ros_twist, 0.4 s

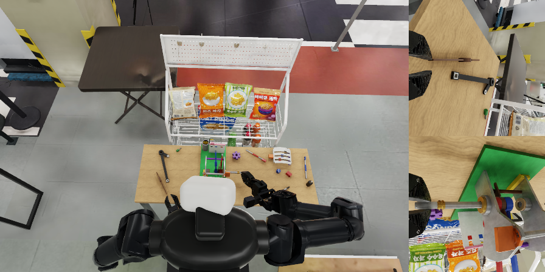R 387 -205 76, 77 47 -43, 50 -3 87, 11. L 269 197 35, 82 38 -43, 42 -91 1, 21. Camera -112 20 1347, 50 -1 -86, 0 -100 1

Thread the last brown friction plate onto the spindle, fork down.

right_twist: {linear: {x: 0.000, y: 0.000, z: 0.000}, angular: {x: 0.00, y: 0.00, z: 0.00}}
right_gripper: {position: 0.000}
left_twist: {linear: {x: -0.009, y: 0.010, z: -0.013}, angular: {x: 0.03, y: 0.02, z: 0.12}}
left_gripper: {position: 0.022}
